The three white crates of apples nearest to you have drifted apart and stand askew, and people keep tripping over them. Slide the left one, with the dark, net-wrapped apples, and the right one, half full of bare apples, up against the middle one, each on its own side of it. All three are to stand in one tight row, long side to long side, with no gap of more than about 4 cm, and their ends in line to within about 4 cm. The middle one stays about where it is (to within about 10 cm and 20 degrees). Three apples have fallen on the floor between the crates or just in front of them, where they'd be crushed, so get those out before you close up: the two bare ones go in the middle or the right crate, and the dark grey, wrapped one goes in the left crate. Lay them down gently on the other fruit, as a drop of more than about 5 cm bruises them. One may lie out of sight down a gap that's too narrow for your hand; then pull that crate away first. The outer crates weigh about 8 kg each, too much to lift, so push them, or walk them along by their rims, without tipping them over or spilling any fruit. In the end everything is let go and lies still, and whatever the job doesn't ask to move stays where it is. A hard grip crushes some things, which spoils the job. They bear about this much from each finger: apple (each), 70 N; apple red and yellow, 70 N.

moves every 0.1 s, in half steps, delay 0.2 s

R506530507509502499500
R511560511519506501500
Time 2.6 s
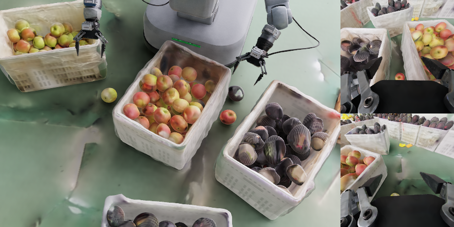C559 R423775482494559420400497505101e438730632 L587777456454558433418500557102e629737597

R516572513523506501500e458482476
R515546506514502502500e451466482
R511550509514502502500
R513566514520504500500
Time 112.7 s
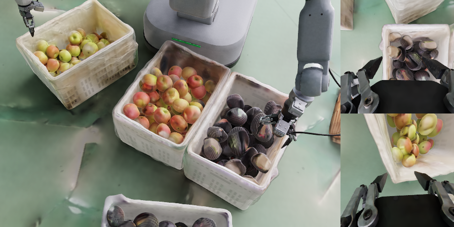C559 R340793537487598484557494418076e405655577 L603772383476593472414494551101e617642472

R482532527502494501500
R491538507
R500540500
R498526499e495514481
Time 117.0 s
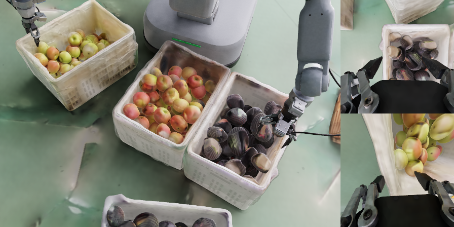C559 R341809534489598486566497425076e403664563 L603772383476593472414494551101e617642472

R563476346473488487500e510488461
R547474362478490491500e512490457
R569468316469486487500e514484447
R538470364476488494514
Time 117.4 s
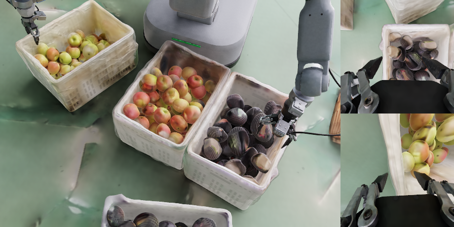C559 R343810533491599487567496426074e403665561 L603772383476593472414494551101e617642472

R552468331470488489496e512486462
R530466363480488496500e512486455
R537464351474490494492e513486453
R526466366477490497500
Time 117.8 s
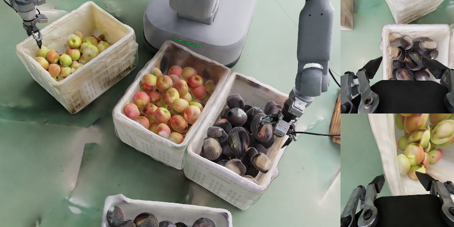C559 R345810530493599486569494428074e403665559 L603772383476593472414494551101e617642472

R537458331472488495500e514482456
R525462359477488499500e515484454
R533456329471488497500e517482449
R522460360479488498500
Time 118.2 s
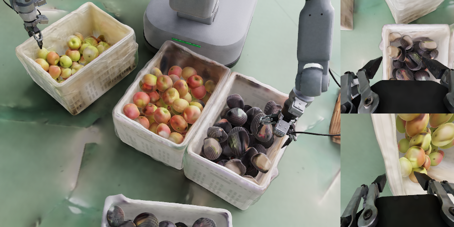C559 R346811528494599486570494428074e403665557 L603772383476593472414494551101e617642472

R532452312471486497500e518482447
R514456358478488501500e516484452
R524462360475492498500e515486459
R524466371479488498500
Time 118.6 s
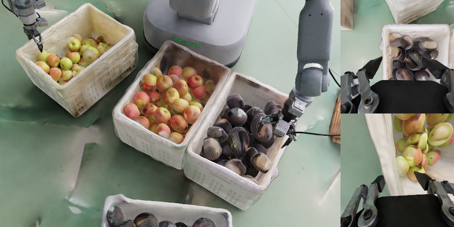C559 R347810524495599485571493430075e404665554 L603772383476593472414494551101e617642472

R532464357476488496500e512490466
R530466363477488497500e514490462
R533462354476490496500e515486465
R531464364477490497500
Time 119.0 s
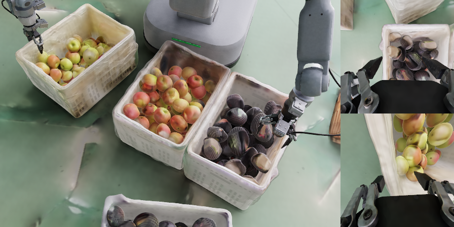C559 R348810522495599486574495433075e405665550 L603772383476593472414494551101e617642472

R532470388480490496500
R540474391483490495500e510490476
R540476391483490495500
R541478393483490493500
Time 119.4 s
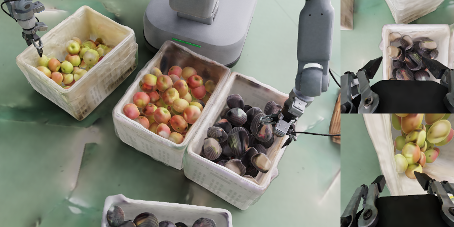C559 R349808514494598483577494436076e406664547 L603772383476593472414494551101e617642472

R549478384482488492500e512494472
R547478388483488493500
R553474370478488491500e515492469
R544476386479492493500
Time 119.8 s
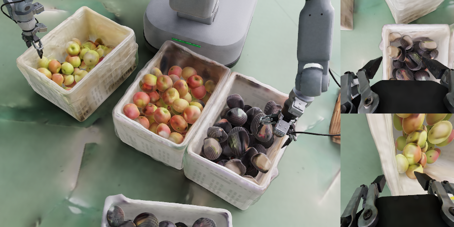C559 R349808513495599485578495438075e407664545 L603772383476593472414494551101e617642472

R546474387477494493500e511490479
R544476395480492491500e513492473
R545476399482492492500e512492477
R546476396482492492500
